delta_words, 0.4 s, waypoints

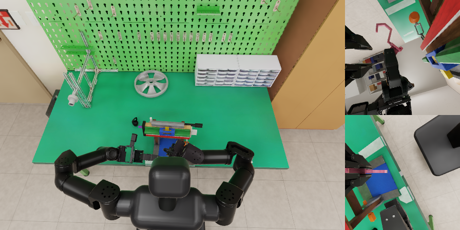R 0 1208 486, -9 97 23, -87 -18 45, 11. L -93 1200 464, 100 5 -6, 3 -93 -36, 29. Camera 1428, 0 84 54, 100 0 0

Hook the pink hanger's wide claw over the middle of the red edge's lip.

R left 34 up 18 away 18 tipaway 18 ccw 16 tipright 13 close 11 L right 0 tipaway 0 open 1
